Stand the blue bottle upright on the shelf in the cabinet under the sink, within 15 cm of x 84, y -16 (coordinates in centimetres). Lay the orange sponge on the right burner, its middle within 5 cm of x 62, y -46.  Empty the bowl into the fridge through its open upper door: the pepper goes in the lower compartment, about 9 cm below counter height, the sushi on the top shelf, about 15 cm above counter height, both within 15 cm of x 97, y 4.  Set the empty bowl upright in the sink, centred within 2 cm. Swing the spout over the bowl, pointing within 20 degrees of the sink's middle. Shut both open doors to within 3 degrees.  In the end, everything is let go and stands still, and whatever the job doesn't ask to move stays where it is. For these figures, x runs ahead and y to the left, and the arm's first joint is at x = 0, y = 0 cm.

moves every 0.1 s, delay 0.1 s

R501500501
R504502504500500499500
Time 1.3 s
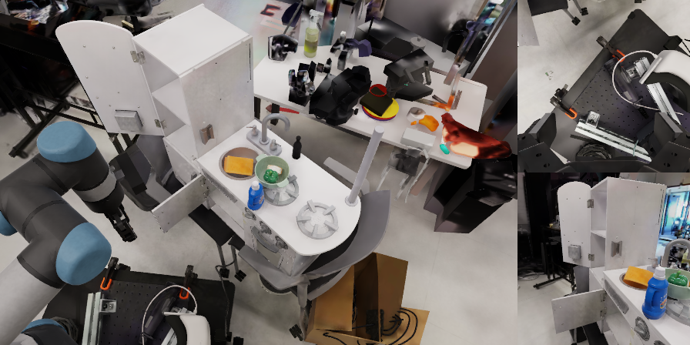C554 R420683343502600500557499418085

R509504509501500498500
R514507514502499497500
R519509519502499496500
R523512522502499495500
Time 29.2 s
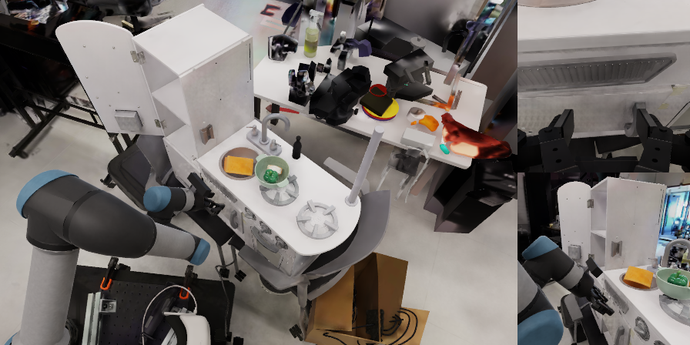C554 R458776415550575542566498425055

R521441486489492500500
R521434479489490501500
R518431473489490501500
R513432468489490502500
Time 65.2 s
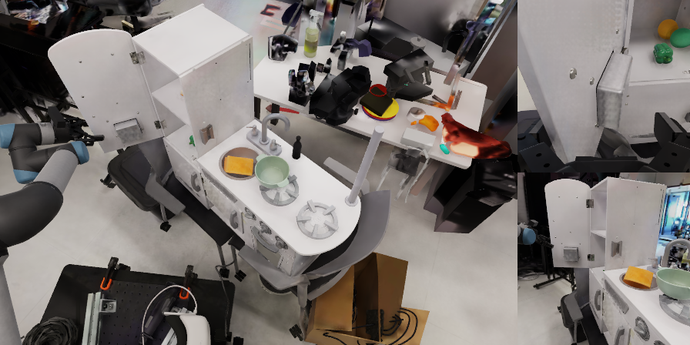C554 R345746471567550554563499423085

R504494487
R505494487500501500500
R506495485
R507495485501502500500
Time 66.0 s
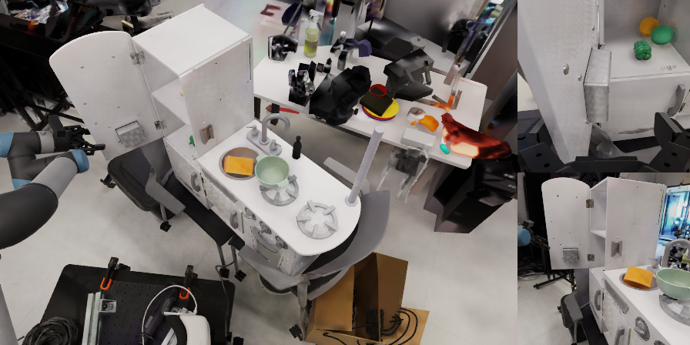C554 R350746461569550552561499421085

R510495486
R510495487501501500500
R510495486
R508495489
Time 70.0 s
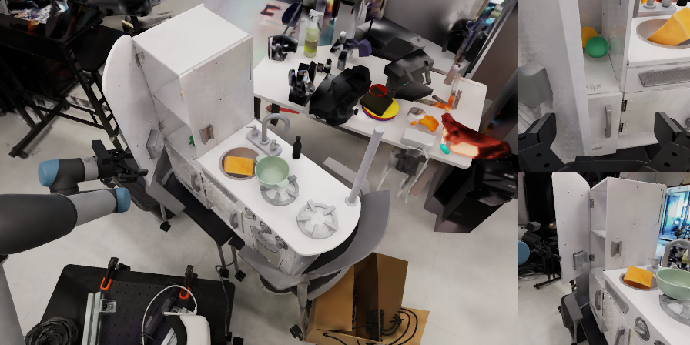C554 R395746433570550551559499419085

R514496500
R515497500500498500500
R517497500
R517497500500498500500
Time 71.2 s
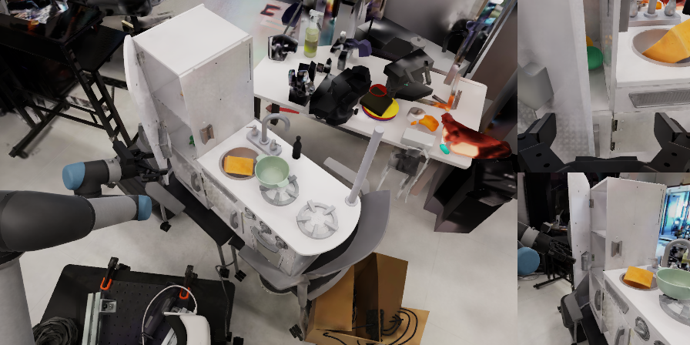C554 R411746434566550556565499424085

R513498502500499500500
R514498503500498500500
R517498504
R517499504500498500500
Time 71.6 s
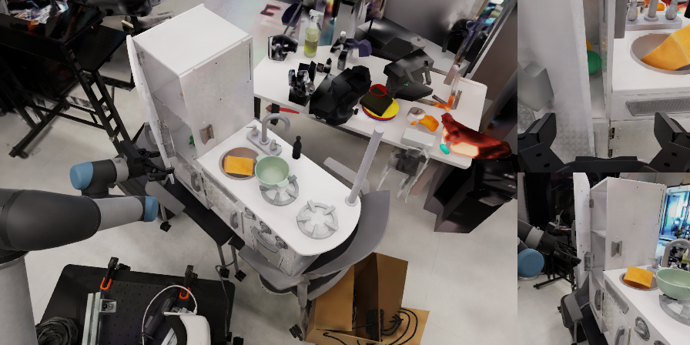C554 R415745435565550557566499425085

R517499504500498500500
R513499504
R513500504500498500500
R513500505
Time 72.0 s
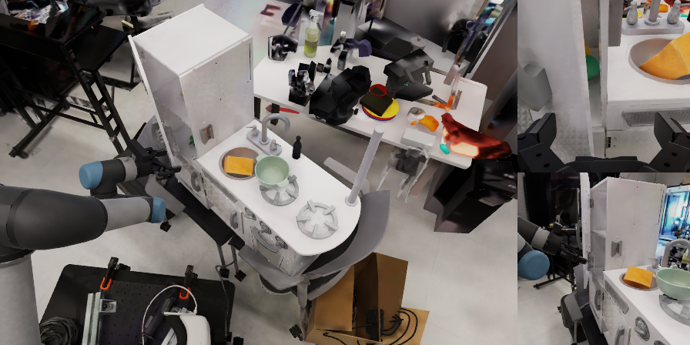C554 R421745437564550559568499427085

R516499507500498500500
R516499507500498500500
R516499507
R513499505
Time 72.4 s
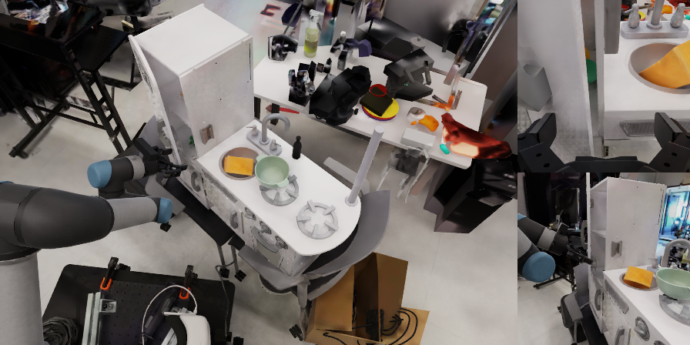C554 R426745439562550560570499428085

R513499507501499500500
R513499508501498500500
R515499509
R515499508500498500500
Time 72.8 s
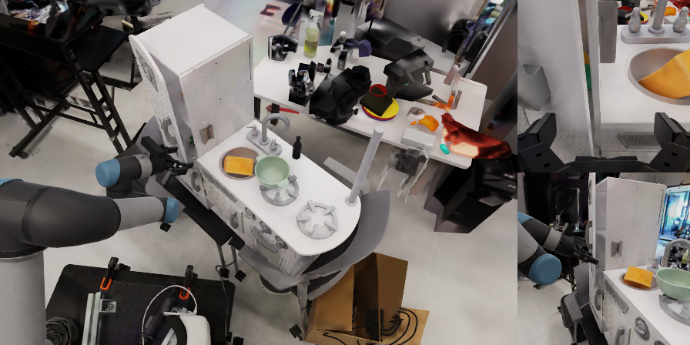C554 R431745442561550562571500430085

R511499506
R511499507500498500500
R511499508
R515499510500498500500
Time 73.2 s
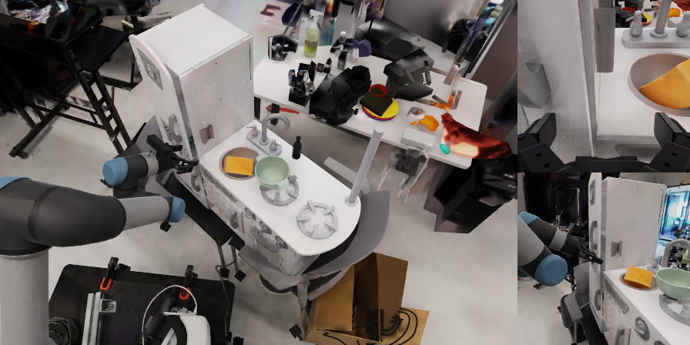C554 R434745444559550563573500431085

R513499508
R508496501
R502492493
R499489489
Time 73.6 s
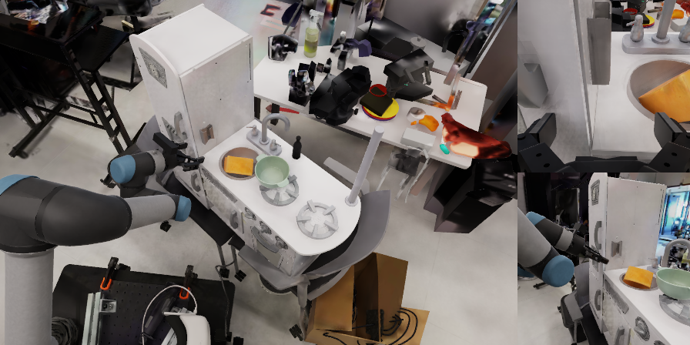C554 R438745446558550564574500433085

R500487488500500500493
R500487488500500500493
R500487488500500500495
R500487489499500501500
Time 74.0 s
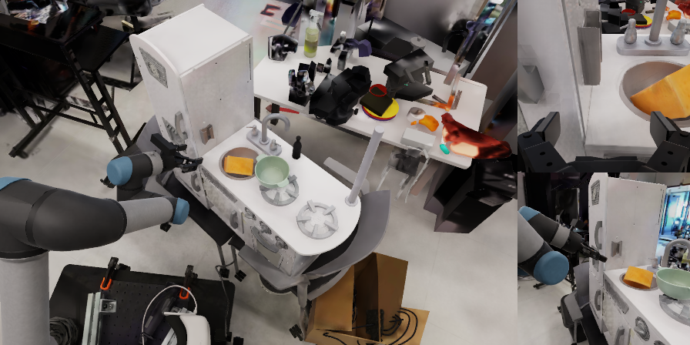C554 R438742442558551564574500433078

R501487488498500503500
R501487488497500504500
R502487488495501507500
R503487488492502509500
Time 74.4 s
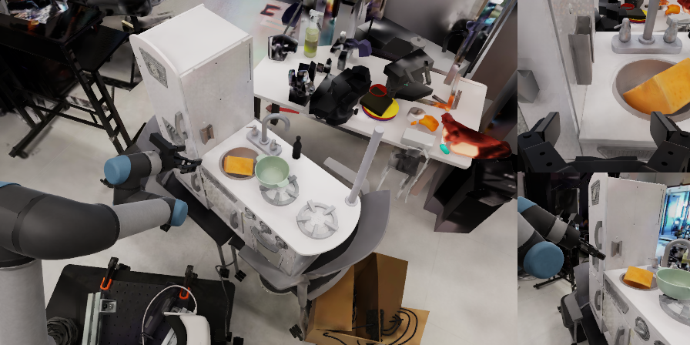C554 R438738438556555562574500433079

R503489490493502508500
R502489490493501508500
R503488490493501509500
R503487490494501509500
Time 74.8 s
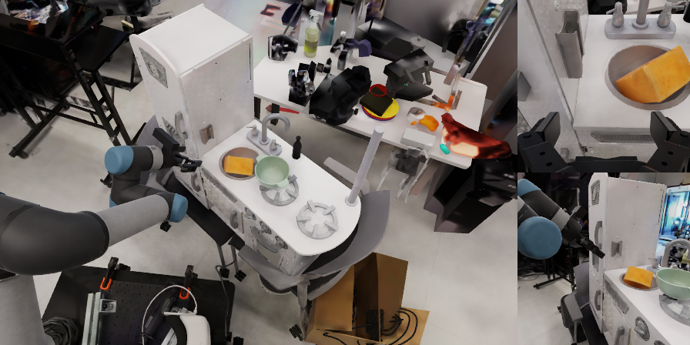C554 R439736434552565556573501431079

R503487490494502509500
R503487490493502509500
R503487491493502508500
R502491496497501504500
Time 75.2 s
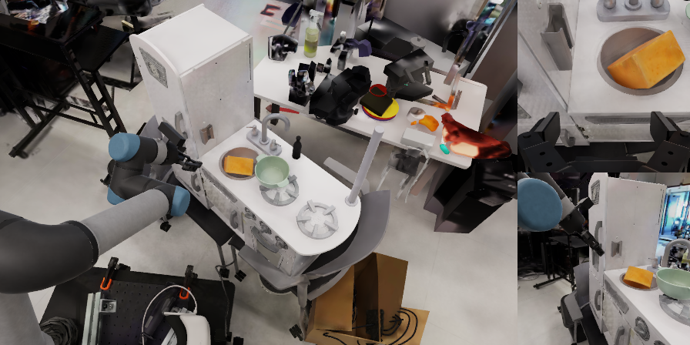C554 R440732430543577547571503430079

R501495499
R501496500
R501497500
R501497500
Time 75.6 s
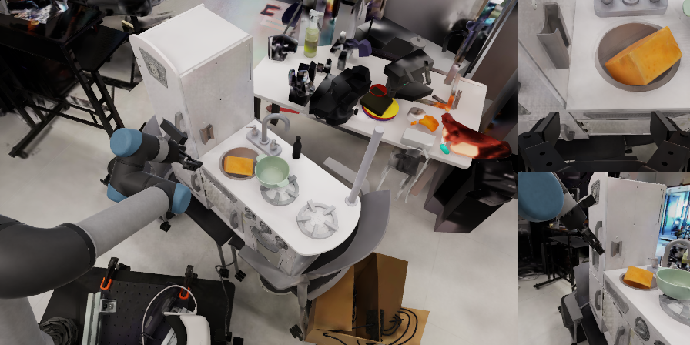C554 R440731429542579545571503429079

R500497500
R500497500
R500498500
hold
hold
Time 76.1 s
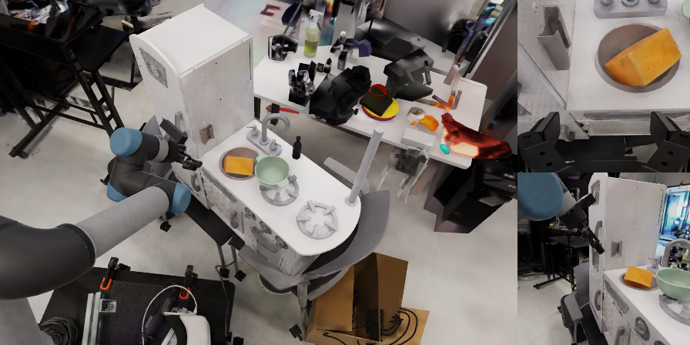C554 R440731429542579545571503429079

hold
R504502502500501503500
R516510507500506510500
R532520513500513521500
R547529516500520530500
R556531514501526537500
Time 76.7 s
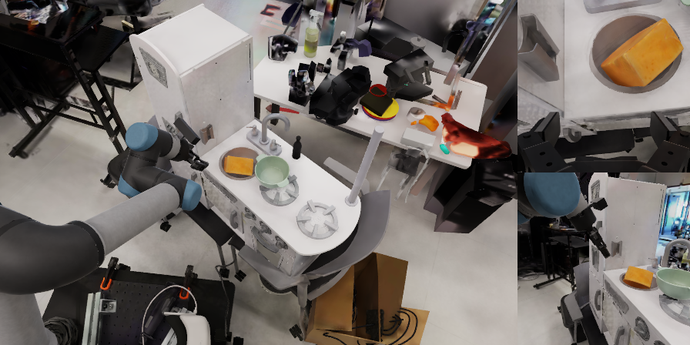C554 R447735432533585542562514423079

R561529510501530540500
R561524504500532540500
R556517500499530537500
R546511498499525530500
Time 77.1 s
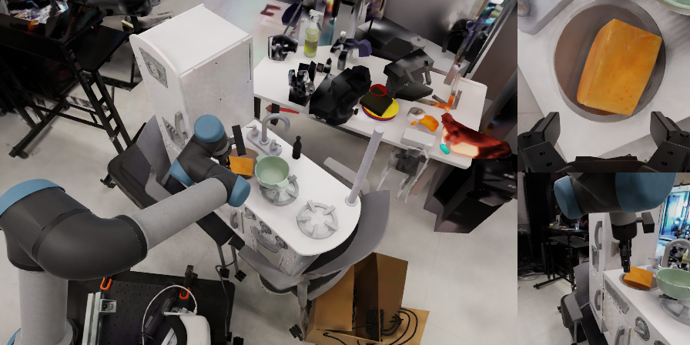C554 R469743436502594535517534408079

R530507498500517520500
R514505499500508509500
R503504499500502502500
R500504500
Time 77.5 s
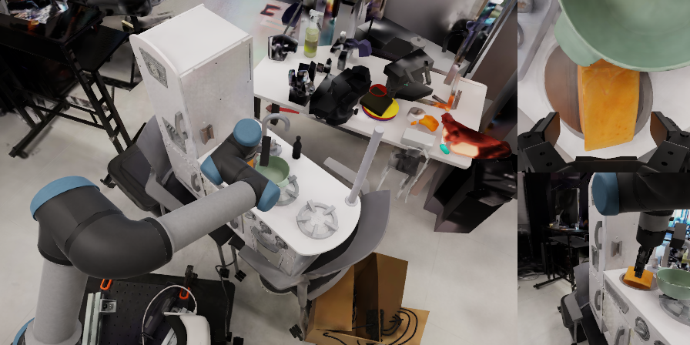C554 R479745435488592536490535407079

R499504500
R499503500
R499503500
R500502500
hold
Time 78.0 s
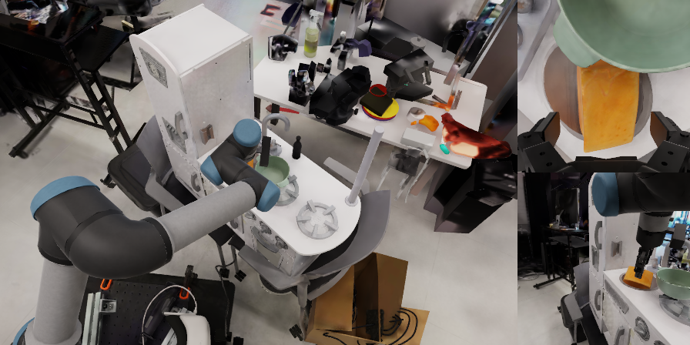C554 R479745435488592536491535407079

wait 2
R498506502
R497512504501501500500
R496516505501502500500
R497512504
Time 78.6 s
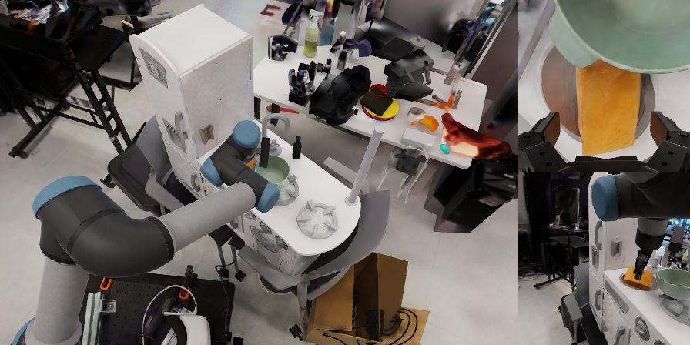C554 R478748436488592537490536407079

R497512504
R498513505
R498516506
R498512505
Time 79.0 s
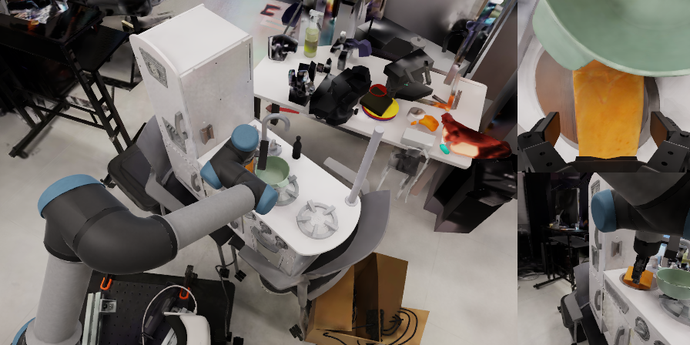C554 R478753438488592537489536407079

R499506503
hold
R501499500500500500460
R500499500500500500460
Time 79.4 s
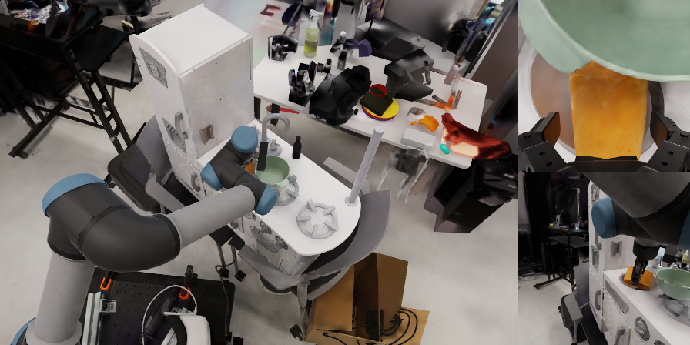C554 R477755439488592537489536407077

R500499500500500500460
R501499500500500500460
R501499500500500500460
R500499500500500500460
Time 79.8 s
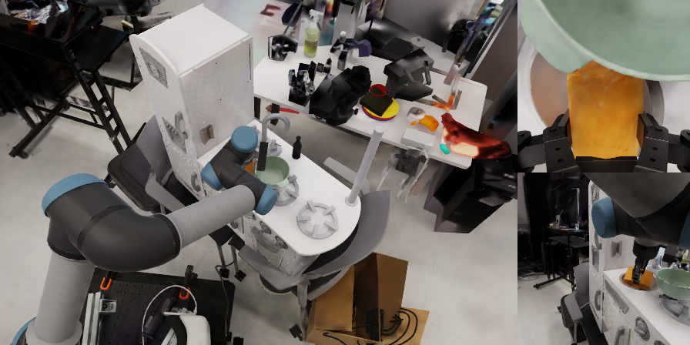C554 R477755439488592537489536407050

R500500500500500500460
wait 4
R500494500
R499488499
R499483499
R499484499
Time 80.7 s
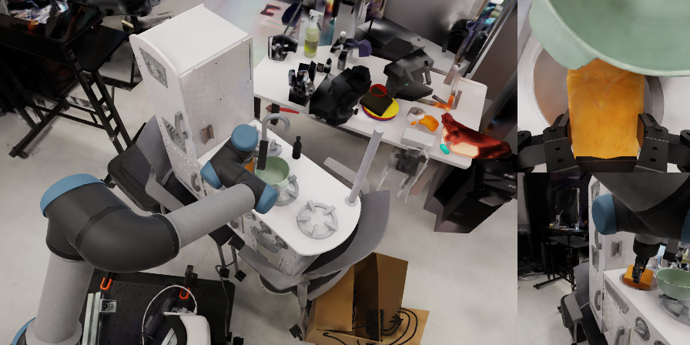C554 R477753438488592537489535407050

R500483500
R500482500
R500480500
R499482499
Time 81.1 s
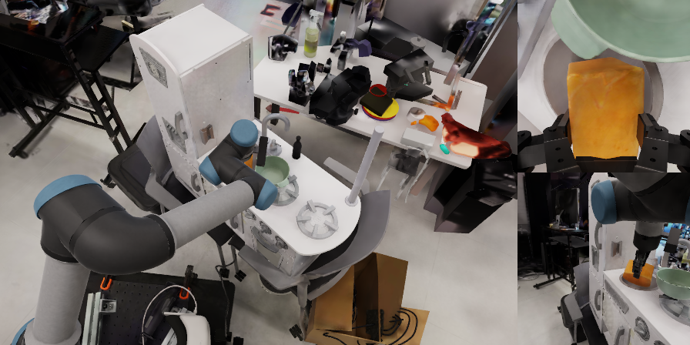C554 R477748438488592536489535407050

R499482500
R499482500
R499480501
R498482501
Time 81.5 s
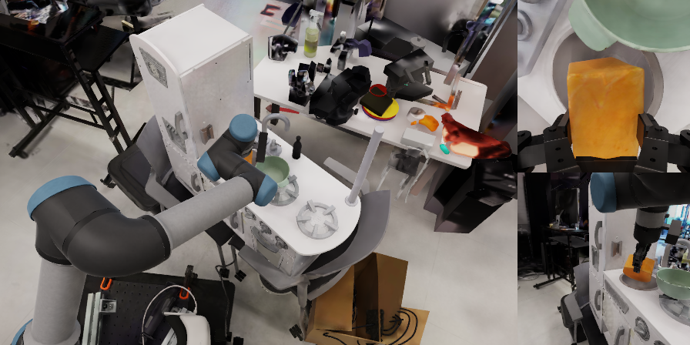C554 R477743438488592536489535407050

R499482502502501501490
R499482502504502502490
R500480503505502502490
R500482503504501502490
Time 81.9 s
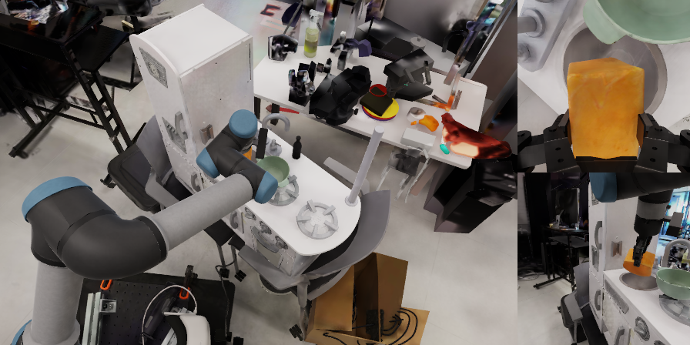C554 R476738439487592538488537408050

R501483504506502503490
R502483504509503505490
R503481505512504506490
R503484504509503505490
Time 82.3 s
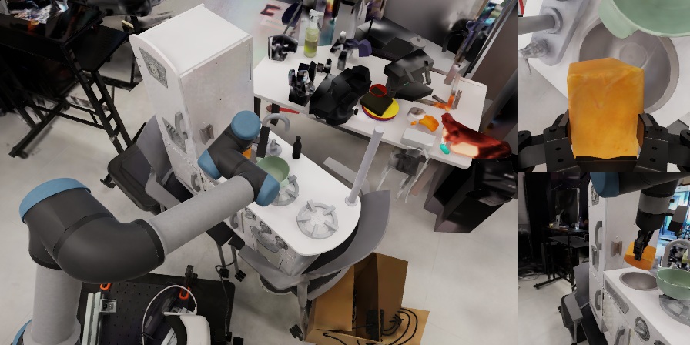C554 R476731440484587547483544412050

R503484504509504505490
R503484504509504505490
R503482505511504506490
R502485504509503505490
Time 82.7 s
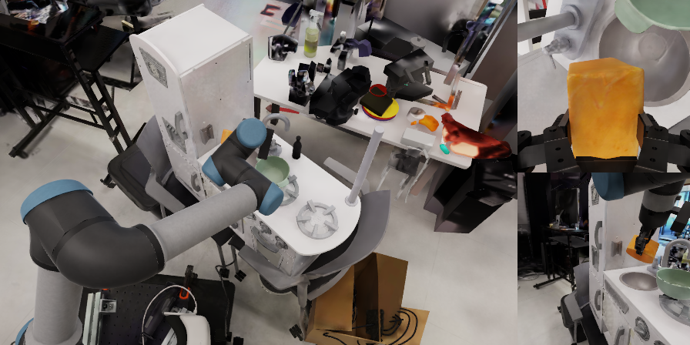C554 R477727442481580556476552418050

R502485504509503505490
R503484504510504505490
R503482505511504506490
R503485503509504505490
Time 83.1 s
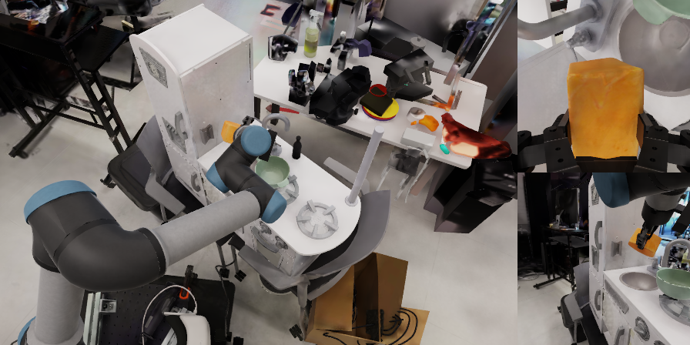C554 R478721444478570568468560427050

R501491502505502503490
R501497500
hold
hold
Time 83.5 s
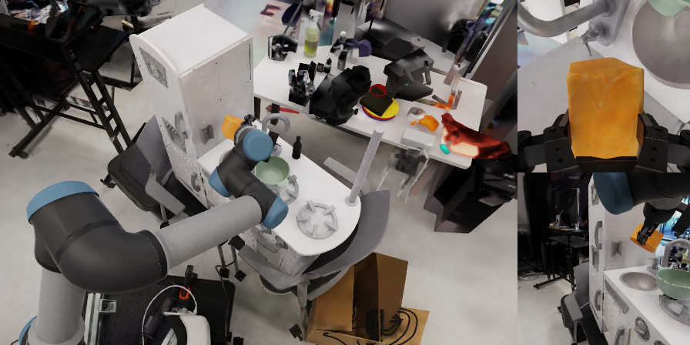C554 R479718445477565572464563431050

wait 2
R510502495501501498490
R536506480503503495490
R570513458506506489490
R598518434509510484490
R611522414509512480490
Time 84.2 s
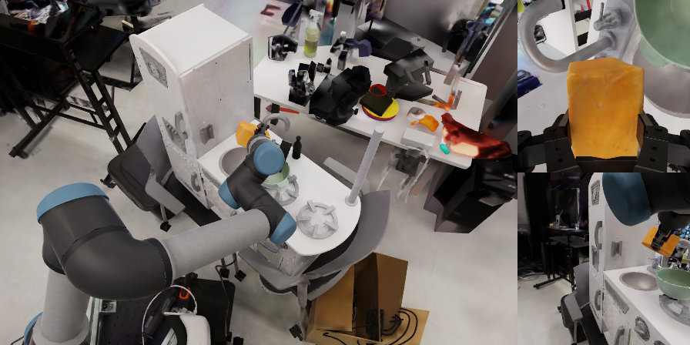C554 R495721435487563577467570437050

R610522399508513479490
R599521392506513478490
R580518396504512480490
R558515413502510483490
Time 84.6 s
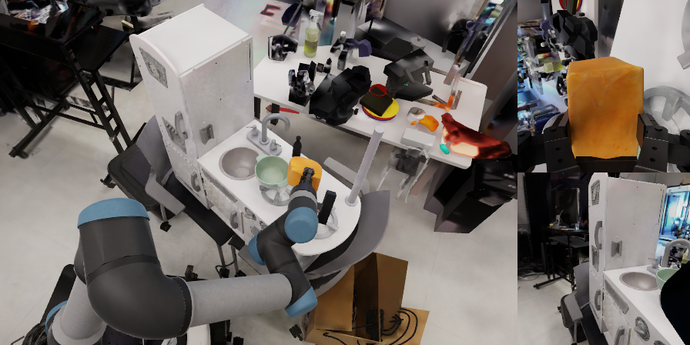C554 R534727400516554582478583449050

R534510443500506489490
R514506475500503495490
R503503494
R499502500
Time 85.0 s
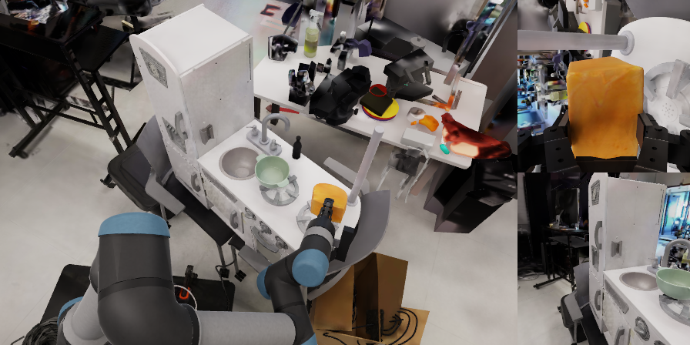C554 R546730381529550581486586451050

R499502500
R499502500
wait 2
R497507499498500501490
R495512498496500502490
R494514497496500503490
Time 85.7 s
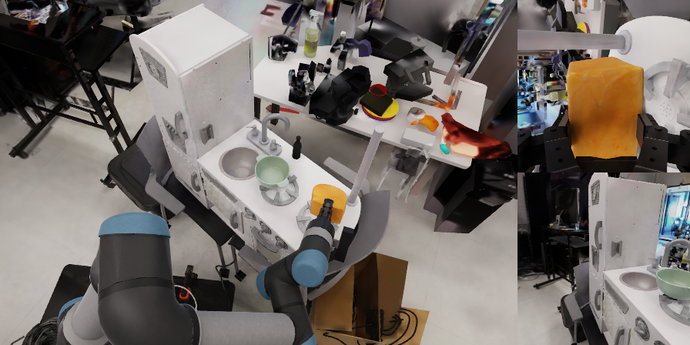C554 R546732381528552581485586451050

R494512497496500503490
R494512497496500502490
R495511497496500502490
R496512498
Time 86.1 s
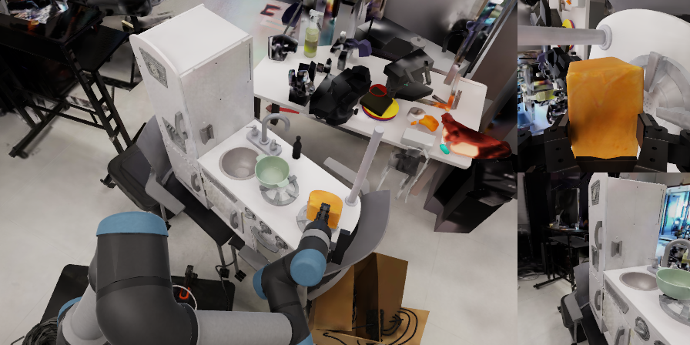C554 R544736380527556578482583447050

R497513499
R498513499499500500490
R499508500
R499503500
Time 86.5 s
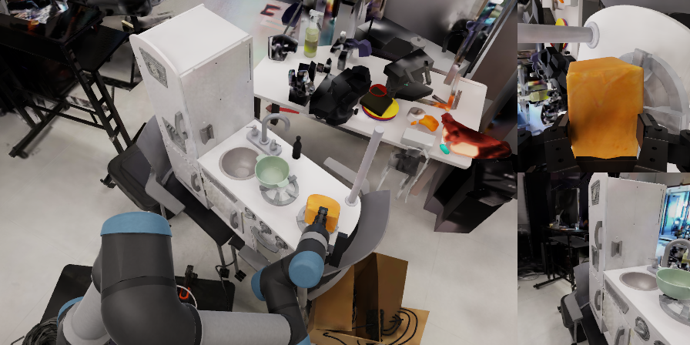C554 R543741379526558577481581445050

R499501500499500500530
R500500500500500500530
R500499500500500500530
R500498501500500500523
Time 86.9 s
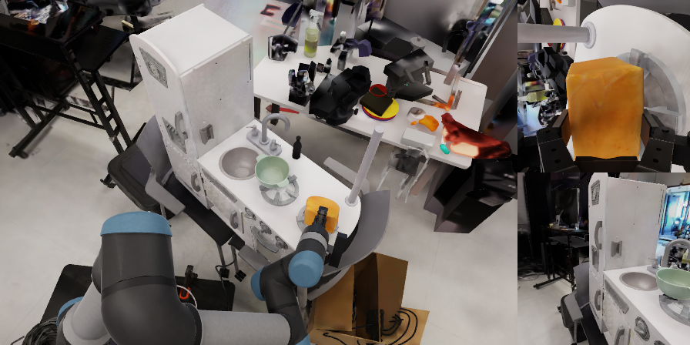C554 R543742379526559577481581444063

R500499500500500500511
hold
R498500495
R496502489
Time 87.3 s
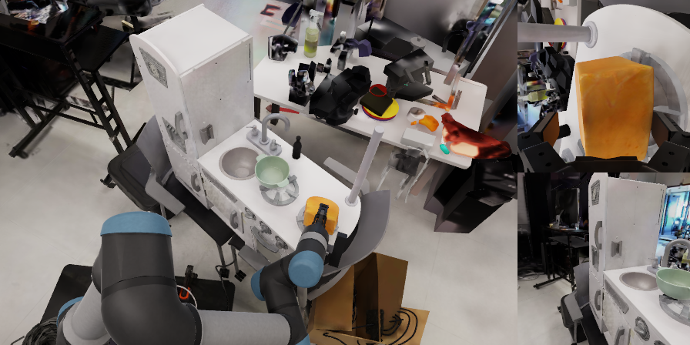C554 R543742379526559577481581444080

R495502485
R495501485
R495499486498500501500
R495497486497500501500
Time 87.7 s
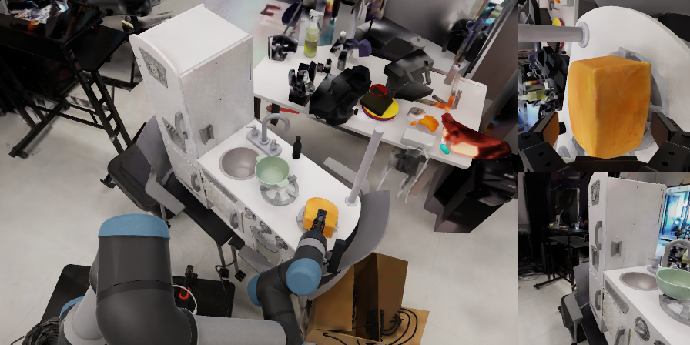C554 R541743374526559577481581444080

R496492487495500502494
R497489488493500502494
R497487489492500503492
R497486490492500502500
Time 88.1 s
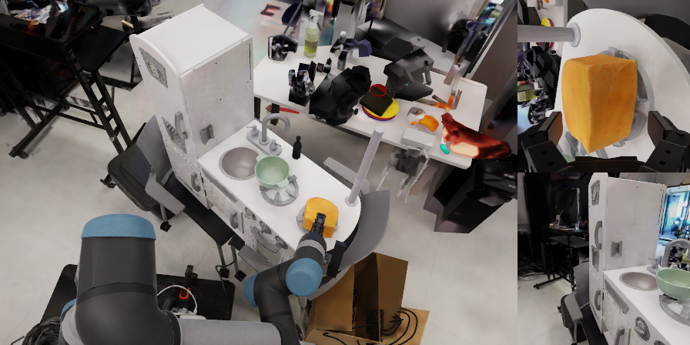C554 R539740370524565572479576439074

R496486492492500503494
R495486494491500504500
R493487498490500506500
R491489501491499506500
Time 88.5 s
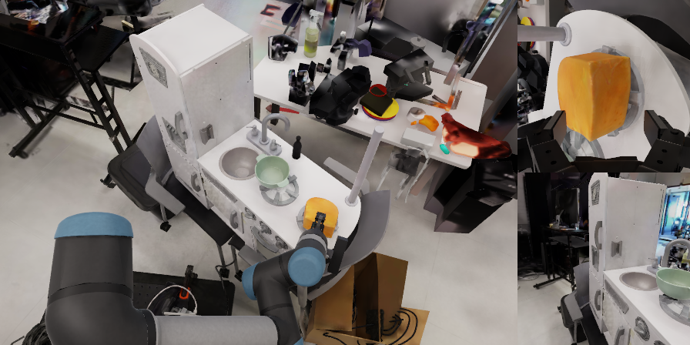C554 R538736367521574565475568431068

R491489503491499506500
R490490504491499507500
R494492503494500504500
R497495502498500502500
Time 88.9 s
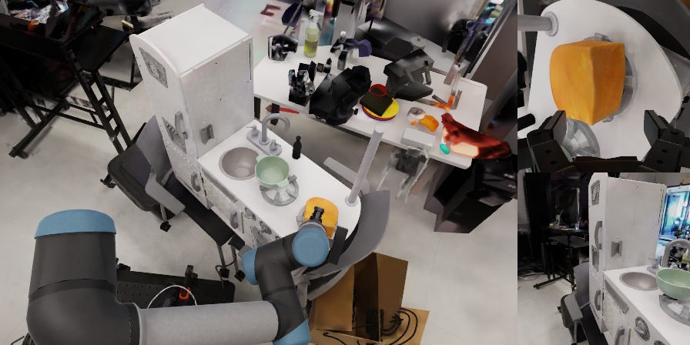C554 R534733368514582556471557423068

R500498500
hold
hold
hold
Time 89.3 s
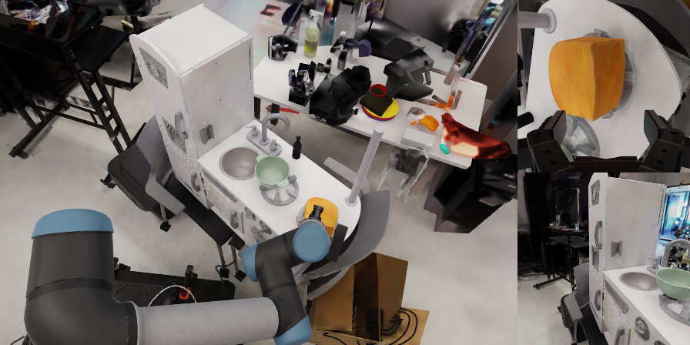C554 R534732368513582555470556423068

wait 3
R499500505498499501500
R494502520495499504500
R485505540489497507500
R474508558484497510500
R463508568480495511500
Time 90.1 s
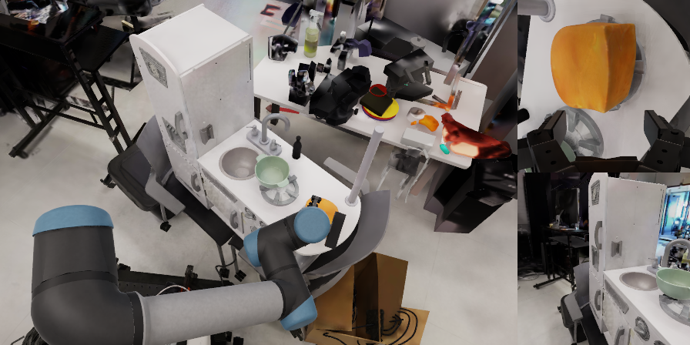C554 R532732374509586550469551419068

R453507571478495510500
R447504567478494507500
R447501558479494504500
R453500544483495502500
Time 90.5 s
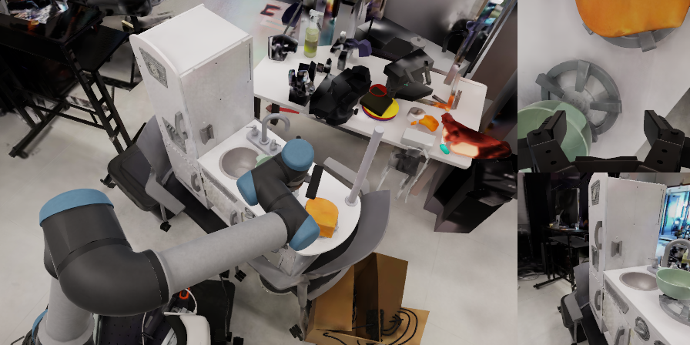C554 R514734401496597523471521407068

R468500528488497501500
R485502512494499501500
R496503503
R499504500
